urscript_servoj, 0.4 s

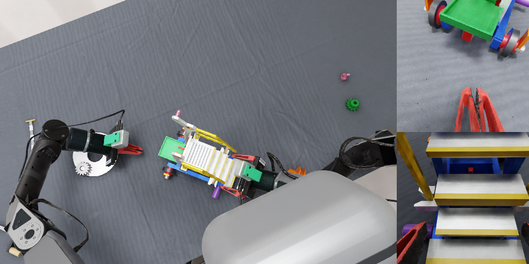R joints -21 137 -34 -109 -69 58, 253 -56 63, 61 57 -55, 68 -73 0, 89. L joints -16 154 -130 -46 80 102, 436 167 43, -44 -70 -56, -89 43 15, 0. Camera 217 68 923, 21 -10 -97, -44 -90 0
servoj([-0.3598, 2.3901, -0.5888, -1.9038, -1.1975, 1.0162]) # right
rq_move(4) # right
servoj([-0.2863, 2.6941, -2.2747, -0.7960, 1.4044, 1.7724]) # left
rq_move(255) # left

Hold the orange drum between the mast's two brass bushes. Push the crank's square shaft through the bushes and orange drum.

servoj([-0.3418, 2.3274, -0.5011, -1.8362, -1.2501, 0.9261]) # right
rq_move(0) # right
servoj([-0.3031, 2.6527, -2.2202, -0.7377, 1.4109, 1.6407]) # left
